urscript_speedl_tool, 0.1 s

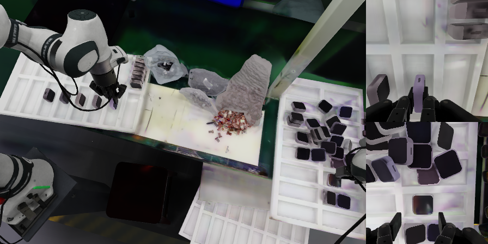R 541 764 75, -1 100 2, 97 1 -24, 61. L -271 797 375, -3 97 -24, 99 -1 -16, 16. Camera 853, 0 94 34, 100 0 0

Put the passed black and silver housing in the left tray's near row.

speedl(in_tool([0.000, 0.000, 0.000, 0.00, 0.00, 0.00]), a=5) # right
rq_move(81) # right
speedl(in_tool([0.000, 0.000, 0.000, 0.00, 0.00, 0.00]), a=5) # left
rq_move(255) # left
